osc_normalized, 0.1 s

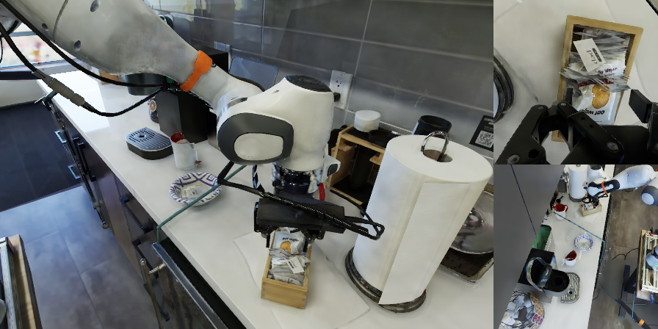R 572 -313 80, 0 0 -100, -69 72 0, 73. Camera 248 -577 540, 53 66 -54, 78 -62 1

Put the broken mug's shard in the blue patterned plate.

[-0.001, 0.008, 0.052, 0.000, 0.000, 0.000, -0.64]
